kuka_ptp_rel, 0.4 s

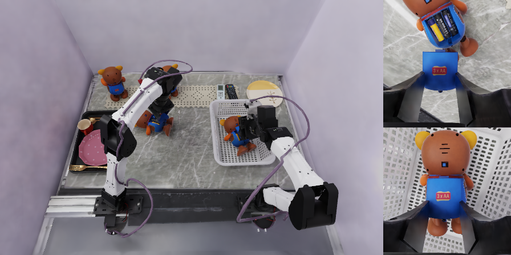R joints 7 65 46 -29 -9 -6, 289 -246 129, 64 24 -73, 30 -95 -5, 45. L joints -32 120 122 -90 -21 -73, 355 129 169, 22 29 -93, 68 -73 -7, 45. Camera -171 12 948, 51 -2 -86, -2 -100 2

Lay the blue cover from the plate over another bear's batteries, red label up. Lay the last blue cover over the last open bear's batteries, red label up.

R: GRIP(40.3)
L: PTP_REL {A1 1.37, A2 3.20, A3 -0.58, A4 0.17, A5 -1.60, A6 -10.26}
L: GRIP(40.4)
